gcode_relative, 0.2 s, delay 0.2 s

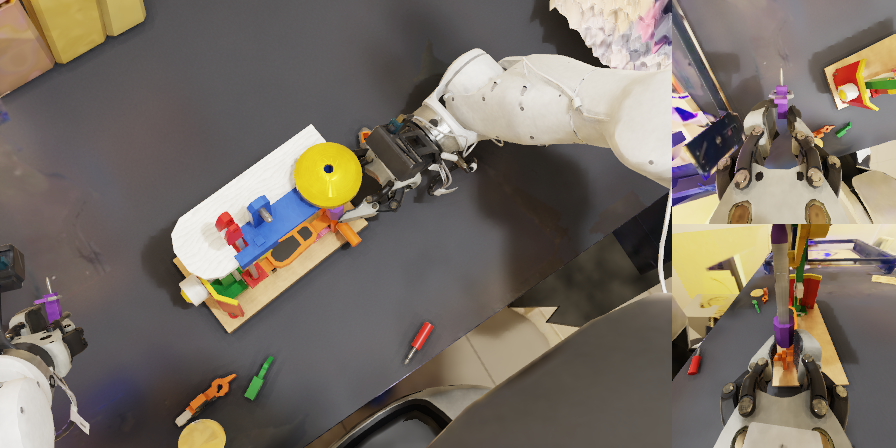R 430 -108 88, -6 99 -15, 100 6 -1, 22. L 476 247 177, 47 -17 -87, -34 -94 0, 12. Camera 208 46 1001, 22 -15 -96, -56 -83 0

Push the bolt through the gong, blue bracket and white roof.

T1 G91 G1 X3.7 Y3.6 Z-0.2 A1.3 B-0.5 C0.3 S0.0
T2 G91 G1 X0.0 Y0.0 Z0.0 A0.0 B0.0 C0.0 S0.0
